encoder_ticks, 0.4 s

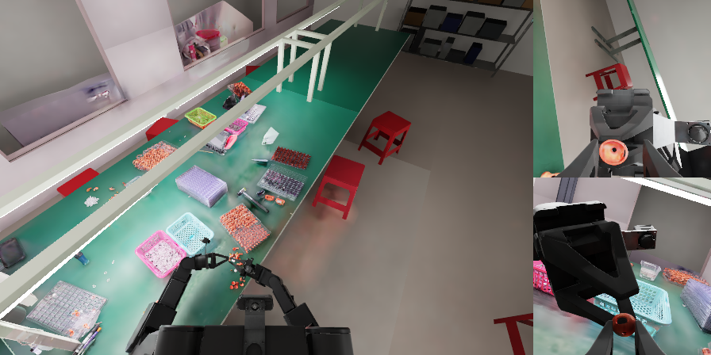R joints -10 1 30 -84 14 34 -23, 376 129 122, 35 91 23, 86 -41 31, 13. L joints 9 -34 -17 90 108 -22 -63, 380 153 135, 18 -98 -10, -41 -17 89, 27. Camera -76 -22 1215, 66 -1 -75, 1 -100 1
1929,2060,2392,1087,2206,2433,1788,13,2151,1663,1850,3069,3282,1796,1327,27

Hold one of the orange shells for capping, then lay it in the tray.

2007,2049,2431,1024,2246,2393,1806,9,2232,1650,1818,2996,3214,1683,1217,27
